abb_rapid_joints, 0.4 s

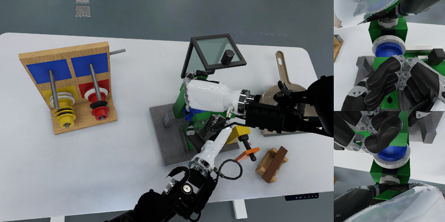R joints 101 -3 -55 79 -136 -15 -29, 467 -21 186, 60 0 -80, -15 98 -11, 0, tips -32 107 190, -38 137 210, -44 110 161, -64 116 153, -85 122 146. L joints -24 -7 -20 -74 -131 -24 9, 390 -38 119, 78 16 -61, 19 -98 -2, 43, tips 40 101 193, 42 178 205, 46 120 151, 68 124 144, 89 128 137. Camera 146 195 762, 39 -19 -90, -7 -98 18
T_ROB_R: MoveAbsJ [101.4,-2.9,-55.4,79.3,-136.3,-15.2,-29.3], vmax, fine, tool0;
T_ROB_R: g_MoveTo 0.0;
T_ROB_R: Set_thumb [-32.1,107.2,190.2];
T_ROB_R: Set_index [-37.9,137.1,210.4];
T_ROB_R: Set_middle [-43.6,110.2,160.7];
T_ROB_R: Set_ring [-64.3,115.7,152.8];
T_ROB_R: Set_little [-85.1,121.5,145.8];
T_ROB_L: MoveAbsJ [-23.8,-6.8,-20.1,-73.7,-130.8,-23.6,9.4], vmax, fine, tool0;
T_ROB_L: g_MoveTo 43.0;
T_ROB_L: Set_thumb [39.5,101.4,193.3];
T_ROB_L: Set_index [42.4,177.6,205.4];
T_ROB_L: Set_middle [46.2,119.6,151.4];
T_ROB_L: Set_ring [67.6,124.2,144.1];
T_ROB_L: Set_little [88.6,127.9,136.7];

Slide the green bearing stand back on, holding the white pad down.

T_ROB_R: MoveAbsJ [105.6,-5.3,-55.1,82.7,-135.8,-15.8,-28.2], vmax, fine, tool0;
T_ROB_R: Set_index [-37.9,137.0,210.3];
T_ROB_L: MoveAbsJ [-23.7,-6.8,-20.2,-73.7,-130.7,-23.6,9.5], vmax, fine, tool0;
T_ROB_L: g_MoveTo 28.1;
T_ROB_L: Set_thumb [39.5,101.3,193.3];
T_ROB_L: Set_index [42.4,177.4,205.4];
T_ROB_L: Set_little [88.5,127.8,136.7];
